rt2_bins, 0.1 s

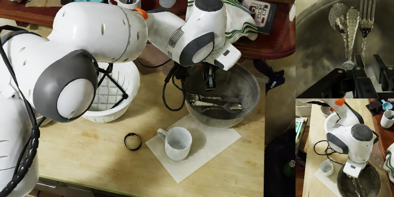R 604 -265 146, 5 -14 -99, 93 37 -1, 20. Camera -53 -310 1025, 51 20 -84, 37 -93 0

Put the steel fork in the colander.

0 129 126 125 128 128 128 196
